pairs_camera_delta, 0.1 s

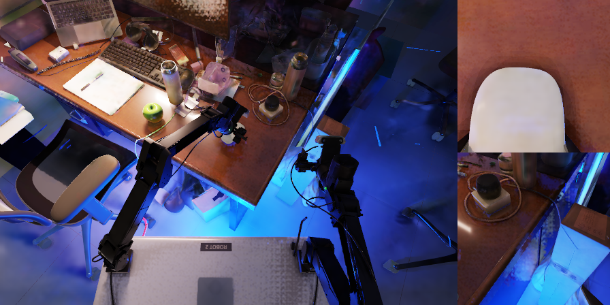R 283 -3 819, 1 -55 83, 100 2 1, 86. L 19 -85 1044, 30 11 95, 78 55 -31, 59. Camera 872, 2 -50 -87

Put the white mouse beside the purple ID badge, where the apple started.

R: position x=+0 y=+0 z=+0 grip=+1 | L: position x=-1 y=-1 z=-8 rotation rx=-0.4 ry=-0.3 rz=+0.2 grip=-14
